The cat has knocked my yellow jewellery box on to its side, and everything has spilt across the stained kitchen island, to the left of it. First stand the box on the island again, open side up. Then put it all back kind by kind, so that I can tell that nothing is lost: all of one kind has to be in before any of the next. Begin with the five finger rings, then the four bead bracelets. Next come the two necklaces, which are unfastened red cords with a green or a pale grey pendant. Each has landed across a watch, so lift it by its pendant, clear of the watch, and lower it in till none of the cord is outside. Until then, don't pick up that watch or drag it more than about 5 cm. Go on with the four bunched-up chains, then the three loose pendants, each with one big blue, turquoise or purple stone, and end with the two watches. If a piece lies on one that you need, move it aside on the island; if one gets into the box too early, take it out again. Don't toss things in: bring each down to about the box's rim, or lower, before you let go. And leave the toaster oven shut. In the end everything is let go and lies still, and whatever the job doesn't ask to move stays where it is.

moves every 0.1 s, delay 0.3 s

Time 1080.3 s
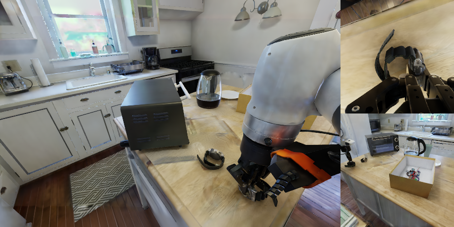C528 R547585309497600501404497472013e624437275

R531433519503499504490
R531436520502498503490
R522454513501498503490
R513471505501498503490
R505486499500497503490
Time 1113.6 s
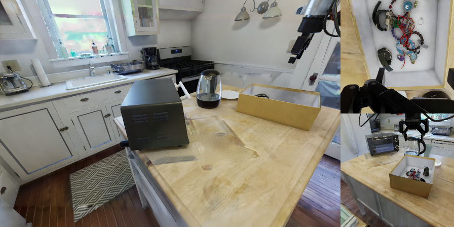C528 R641528416497599515423508436089e641438289

R502500503
R501500503
R500500503
R500500503
R500500503
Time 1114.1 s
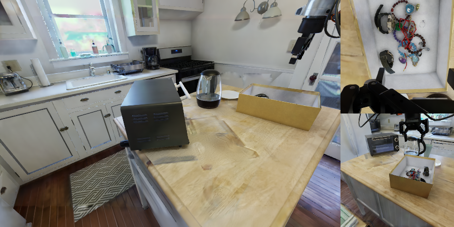C528 R642528416500599515423509437089e641438289

R500500502
hold
hold
hold
hold
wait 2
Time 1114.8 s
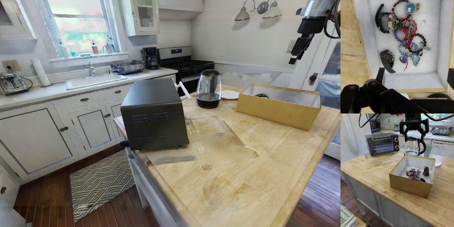C528 R642528417500599515423509437089e641438289

hold
hold
hold
hold
hold
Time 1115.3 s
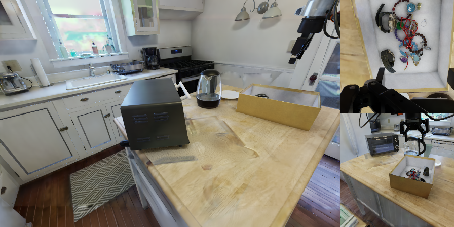C528 R642528417500599515423510437089e641438290

hold
hold
hold
hold
hold
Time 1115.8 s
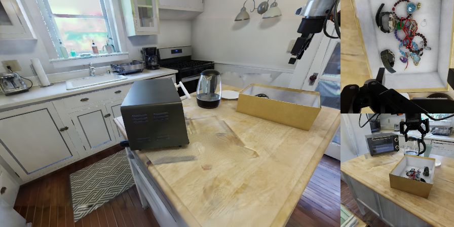C528 R642528417500599515423510437089e641438290

done
